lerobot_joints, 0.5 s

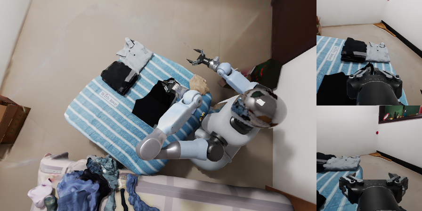R joints -83 66 44 117 26 -20 -7, 506 -318 161, 96 12 -25, 13 -99 0, 103. L joints 127 50 -110 -133 -147 -18 -82, 467 61 341, 75 -6 -65, 8 -98 18, 10. Camera 238 373 1414, 13 -16 -98, -74 -67 1
{"right_j1.pos": -83.1, "right_j2.pos": 66.3, "right_j3.pos": 43.5, "right_j4.pos": 117.3, "right_j5.pos": 25.5, "right_j6.pos": -19.6, "right_j7.pos": -7.3, "right_grip.pos": 100, "left_j1.pos": 127.1, "left_j2.pos": 50.3, "left_j3.pos": -110.2, "left_j4.pos": -133.0, "left_j5.pos": -147.1, "left_j6.pos": -17.6, "left_j7.pos": -81.7, "left_grip.pos": 9}

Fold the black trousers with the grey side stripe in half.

{"right_j1.pos": -83.1, "right_j2.pos": 66.3, "right_j3.pos": 43.5, "right_j4.pos": 117.3, "right_j5.pos": 25.5, "right_j6.pos": -19.6, "right_j7.pos": -7.3, "right_grip.pos": 100, "left_j1.pos": 126.3, "left_j2.pos": 61.4, "left_j3.pos": -100.1, "left_j4.pos": -129.7, "left_j5.pos": -145.5, "left_j6.pos": -28.9, "left_j7.pos": -77.9, "left_grip.pos": 0}
